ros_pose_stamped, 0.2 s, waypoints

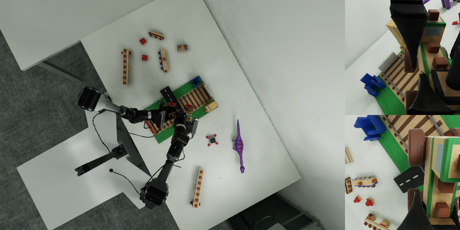R 352 18 148, 25 46 -85, -51 -68 -52, 47. L 331 43 132, 85 -37 -37, -52 -69 -51, 31. Camera 294 -5 1331, 2 4 -100, 88 -47 0
right_pose: {position: {x: 0.3525, y: 0.0177, z: 0.1482}, orientation: {x: -0.916, y: 0.295, z: -0.050, w: 0.266}}
right_gripper: {position: 0.0472}
left_pose: {position: {x: 0.3312, y: 0.0426, z: 0.1317}, orientation: {x: -0.730, y: 0.392, z: -0.558, w: 0.048}}
left_gripper: {position: 0.0312}

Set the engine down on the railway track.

right_pose: {position: {x: 0.3430, y: -0.0413, z: 0.1972}, orientation: {x: -0.911, y: 0.326, z: -0.081, w: 0.239}}
right_gripper: {position: 0.0473}
left_pose: {position: {x: 0.3315, y: 0.0425, z: 0.1321}, orientation: {x: -0.727, y: 0.397, z: -0.557, w: 0.051}}
left_gripper: {position: 0.0000}
